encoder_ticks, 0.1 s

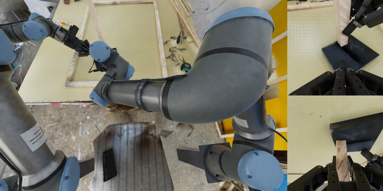R joints -32 -136 -85 -19 61 -141, 651 142 53, 65 11 -75, -18 98 0, 25. L joints -78 -137 -79 -83 46 124, 678 223 11, -19 -76 -63, -98 20 5, 0. Camera 116 -9 648, 37 -8 -93, -9 -99 5
1680,497,1079,1835,2741,443,25,1163,490,1150,1105,2568,3456,0

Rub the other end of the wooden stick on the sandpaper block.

1678,502,1075,1832,2742,442,0,1163,488,1149,1104,2570,3456,0
